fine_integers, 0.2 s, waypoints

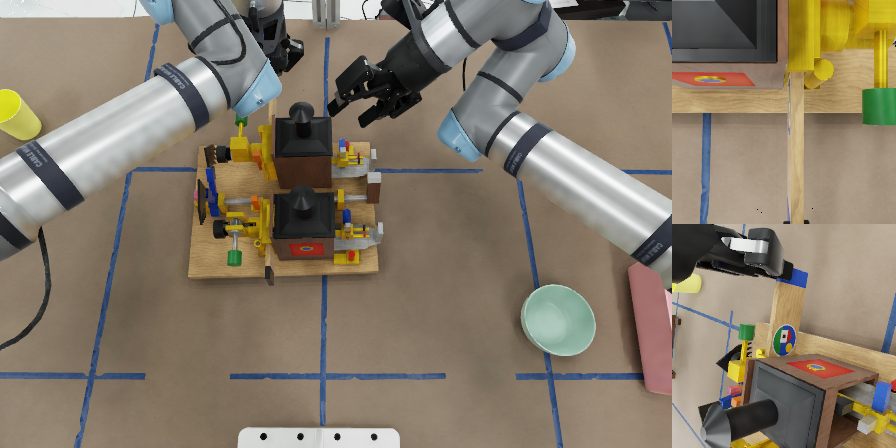R 589 -43 206, -17 68 -71, 17 -69 -70, 71. L 725 95 127, 0 1 -100, -3 100 1, 8. Camera 187 -18 796, 35 -1 -94, 0 -100 1
58913,-4254,20634,-23511,-2873,1197,7136,72525,9532,12714,505,-31378,-168,824

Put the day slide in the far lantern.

58912,-4254,20633,-23511,-2874,1200,7178,71249,9498,12691,508,-31381,-183,47
